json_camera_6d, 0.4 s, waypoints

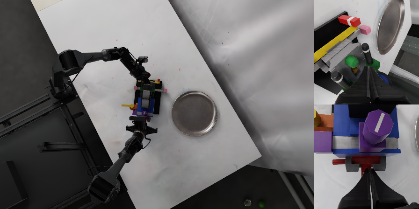R -67 100 1359, 17 -38 91, 99 7 -16, 0. L -51 -118 1357, 57 61 56, 60 16 -78, 0. Camera 1442, 0 -16 -99
{"right": {"position": [-0.067, 0.100, 1.359], "rotation": [0.003, -0.921, -0.389, 0.985, 0.070, -0.157], "gripper": 0.000}, "left": {"position": [-0.051, -0.118, 1.357], "rotation": [0.564, -0.779, 0.274, 0.602, 0.160, -0.783], "gripper": 0.000}}

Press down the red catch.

{"right": {"position": [-0.070, 0.104, 1.363], "rotation": [0.004, -0.928, -0.372, 0.987, 0.063, -0.147], "gripper": 0.000}, "left": {"position": [-0.053, -0.105, 1.353], "rotation": [0.574, -0.774, 0.267, 0.593, 0.169, -0.787], "gripper": 0.000}}
